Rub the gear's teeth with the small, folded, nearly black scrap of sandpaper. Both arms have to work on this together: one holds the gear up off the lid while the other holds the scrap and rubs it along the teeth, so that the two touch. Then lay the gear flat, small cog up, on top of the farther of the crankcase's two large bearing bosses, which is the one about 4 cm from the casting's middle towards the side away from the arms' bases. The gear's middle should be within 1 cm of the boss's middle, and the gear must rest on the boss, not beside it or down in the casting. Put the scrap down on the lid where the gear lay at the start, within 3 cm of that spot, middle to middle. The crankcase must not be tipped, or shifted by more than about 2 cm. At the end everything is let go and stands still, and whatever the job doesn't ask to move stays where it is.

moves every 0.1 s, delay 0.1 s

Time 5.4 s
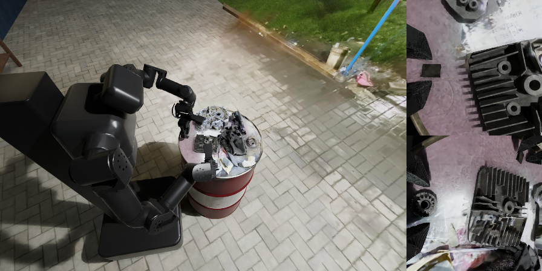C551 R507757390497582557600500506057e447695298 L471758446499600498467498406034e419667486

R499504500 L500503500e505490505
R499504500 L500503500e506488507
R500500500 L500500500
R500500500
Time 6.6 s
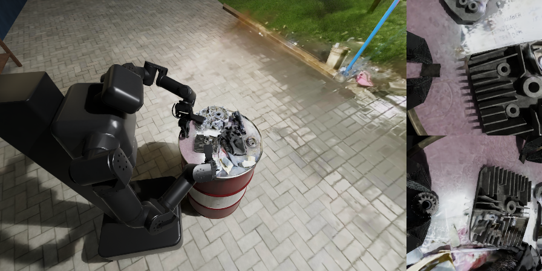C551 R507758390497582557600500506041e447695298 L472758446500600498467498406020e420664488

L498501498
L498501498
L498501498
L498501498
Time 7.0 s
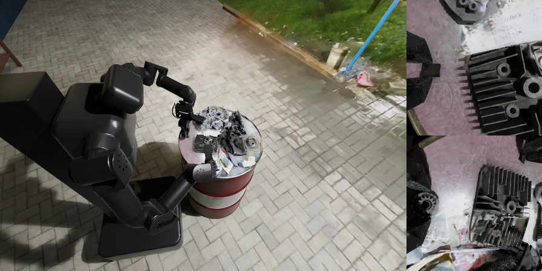C551 R507758390497582557600500506041e447695298 L472758446500600498467498406020e420664488

R500489500 L497489499
R500479501 L496476499
R496469507508500499490 L500459502499500499490
R490466511516500500490 L501447500497499499490
R483477510521500501490 L511450490489495500490e502470513
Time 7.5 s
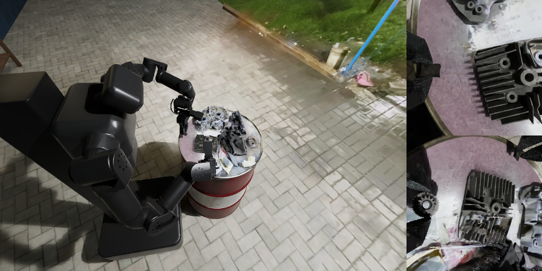C551 R506748392496577563600500506041e445695297 L469746444498600495468494405020e420659491

R481486512523500502490 L519457480482492501490e504478508
R478492511523501503490e468503489 L524472476479490502490
R479491512524501503490e473502492 L526486473477489503490
R480494509521501503490 L525492470476489503490
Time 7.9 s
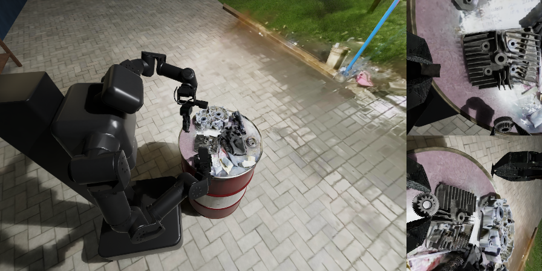C551 R499739399495550586600498507041e433697293 L476731434497594467480467408020e421653493

R484495508518501503490 L523493469477489504490
R487496508513500503490 L522493469477489504490e505511494
R492498505509500502490 L522493468476489504490e505511493
R496498503505501501490e503498494 L519502469481491503490
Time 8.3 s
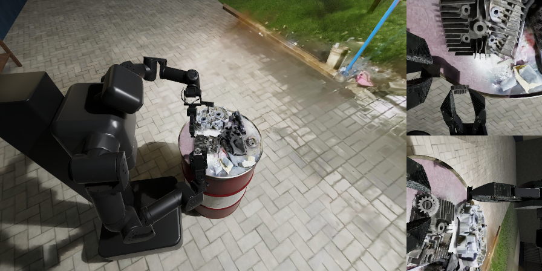C551 R493736403494528596600499507041e427697293 L486727420500576435496435424020e423659490

Re506497491 L515510466485493502490
R498502499 L507512472492496502490
L502512482
L500507491
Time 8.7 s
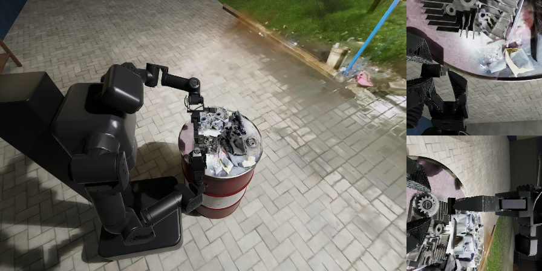C551 R492736403494526596600500506041e428697292 L492730408504564423504423436020e425666486

L499504497
hold
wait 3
L499503500
L500505497
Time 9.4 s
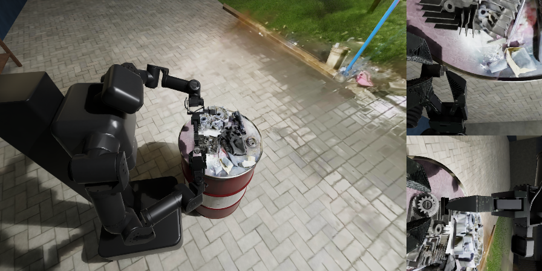C551 R492736403494526596600500506041e428697292 L491732407504564423504423436019e425667485

L504504496
L508503496
L503501498
R500498501 L495500498
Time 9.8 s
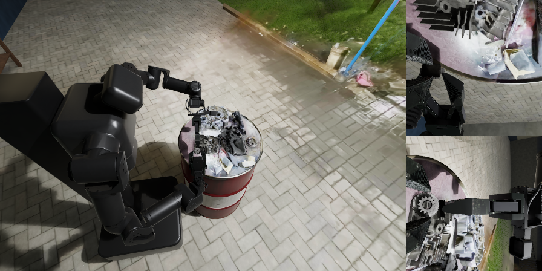C551 R492736403495526596600500505041e428697292 L493733406504564423504423436019e426668484

R499498502 L489500498
R500498502 L486500498e491493508
R501498501 L494500498e499494504
R501498501 L501500499
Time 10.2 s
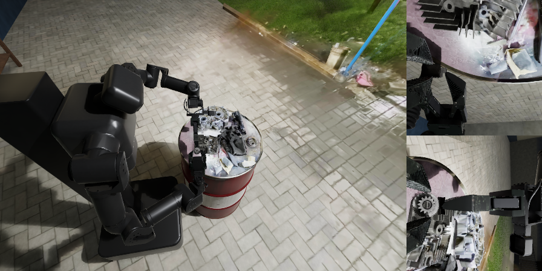C551 R492736403494526596600500506041e428697292 L491733406505564423504423436019e425667485

R501498501 L508500499
R500498501 L511499500
R499498501 L503499499
R499499501 L494499499
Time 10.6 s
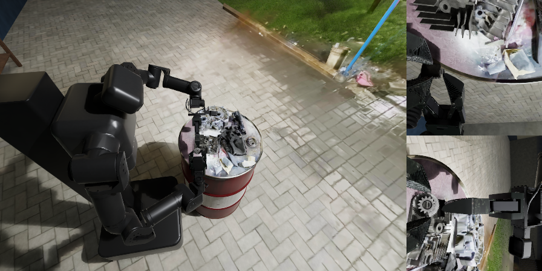C551 R493736403495526596600500505041e428697292 L493733406504564423504423436019e427667484

L489499499
L486499498
L494500498
L502501499
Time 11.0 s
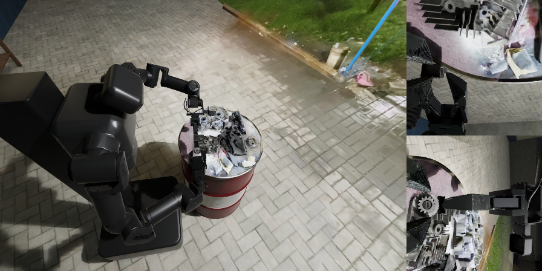C551 R492736403494526596600500506041e428697292 L491733406505564424504423436019e425666486

L508500500
L510500500
L504500500
R498500500 L497499499
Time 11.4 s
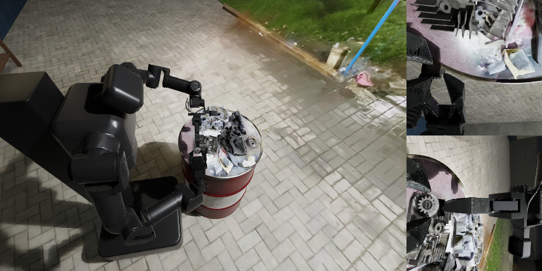C551 R493736403495526597600500505041e428697292 L493733407504564423504423436019e427667485

R498500500 L494499499e496493506
L494499499e498494505
L493500499
L493499499
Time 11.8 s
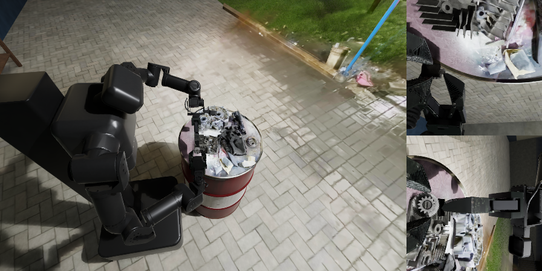C551 R492736403494526597600500506041e428697292 L492733407505564424504423436019e426665486

L492500499
L492500499
L494499499
L496499499
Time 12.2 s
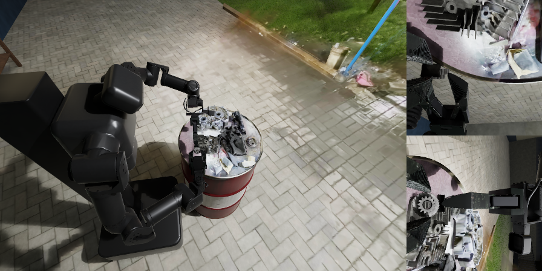C551 R492736403494526597600500506041e428697292 L490733407505564424504423436019e425665487

L498500499
hold
hold
L500500500
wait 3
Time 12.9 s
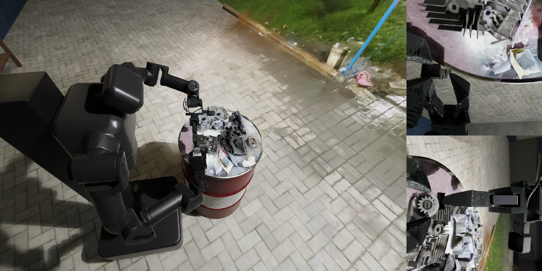C551 R492736403494526597600500506041e428697292 L489733406504564423504423436019e424664487

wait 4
R500504499495500499490 L500494507
R500508498491500499490 L499488515
R499512496485499499490 L502485523505506498490
R500516494481499499490 L504484526510511497490
R501514494479499498490 L508489518512515496490
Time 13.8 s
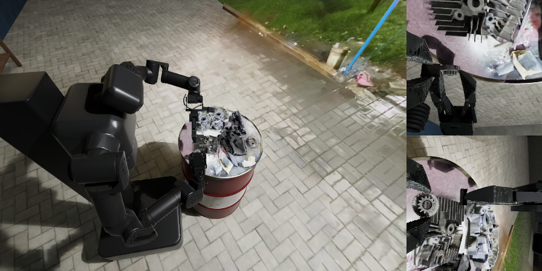C551 R493741402495542591600501505041e430696290 L488729413499568426499426432019e427661488

R500516494477499498490 L508495510512517496490
R500514496478499498490 L509498506513518496490e539486489
R501514496478499498490 L509499507513518496490e538481489
R501516498481498498490 L507498507512516497490
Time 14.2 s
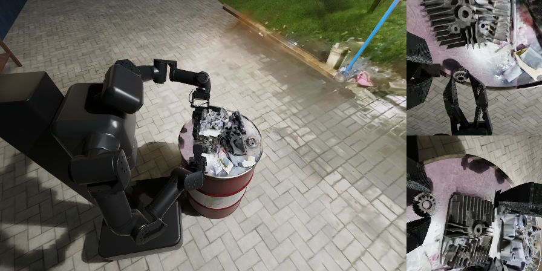C551 R493749397496570571600501504041e437696291 L489728418485580442478440423019e440657484

R501517501485498498490 L506498505511514497490
R500518500491499499490 L505499505508511497490
R499515501497499500490 L504498503505508498490
R500510499499500500514 L502499502503503499490
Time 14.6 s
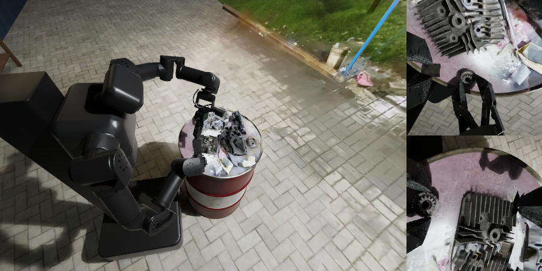C551 R493756397497582558600500506041e444695296 L491728420479587456462452421019e450651481

R500505499499500500513
R499503500500500500510 Le501490503
R499503499 Le501491503
R499503498e504498498 L501499503
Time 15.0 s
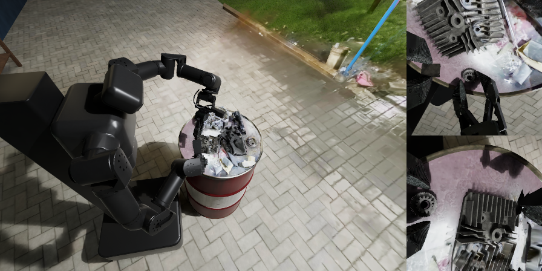C551 R494757398497582558600499506052e444695297 L491728419478588458460453421020e451648481

R499503498e504498498
R501502497
hold
hold
